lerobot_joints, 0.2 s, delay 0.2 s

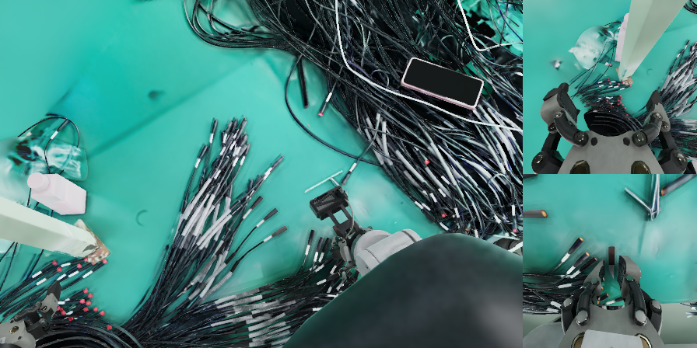R joints -117 -92 81 -126 -99 12 70, 240 -191 12, 35 -3 -94, -8 -100 0, 22. L joints 83 -85 -117 -117 61 -35 -70, 451 348 211, 77 -22 -60, -27 -96 0, 121. Camera 208 35 1018, 23 -15 -96, -56 -83 0
{"right_j1.pos": -116.9, "right_j2.pos": -92.3, "right_j3.pos": 80.7, "right_j4.pos": -126.0, "right_j5.pos": -98.7, "right_j6.pos": 11.6, "right_j7.pos": 70.2, "right_grip.pos": 18, "left_j1.pos": 83.5, "left_j2.pos": -84.6, "left_j3.pos": -117.4, "left_j4.pos": -116.8, "left_j5.pos": 60.6, "left_j6.pos": -35.0, "left_j7.pos": -70.3, "left_grip.pos": 100}

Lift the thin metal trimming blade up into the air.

{"right_j1.pos": -116.9, "right_j2.pos": -92.3, "right_j3.pos": 80.7, "right_j4.pos": -126.0, "right_j5.pos": -98.7, "right_j6.pos": 11.6, "right_j7.pos": 70.6, "right_grip.pos": 15, "left_j1.pos": 83.5, "left_j2.pos": -84.6, "left_j3.pos": -117.4, "left_j4.pos": -116.8, "left_j5.pos": 60.6, "left_j6.pos": -35.0, "left_j7.pos": -70.3, "left_grip.pos": 100}
